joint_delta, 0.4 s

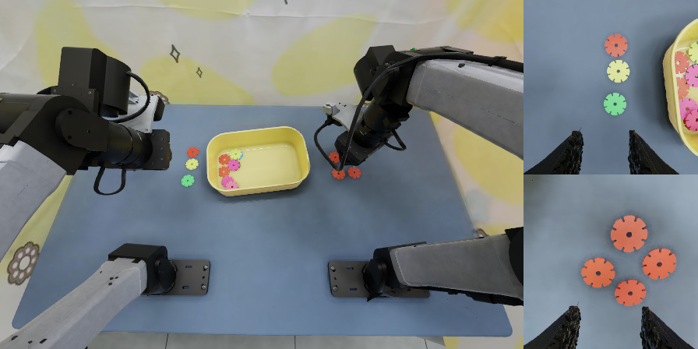R joints 8 86 59 -60 0 -30, 260 -191 77, 6 2 -100, 61 -79 2, 41. L joints -4 56 51 -61 -2 -4, 221 221 146, 41 1 -91, 0 -100 -1, 32. Camera -13 7 538, 44 2 -90, 1 -100 -2

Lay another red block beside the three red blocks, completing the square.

R463381549394430463499 L500500500500500500501
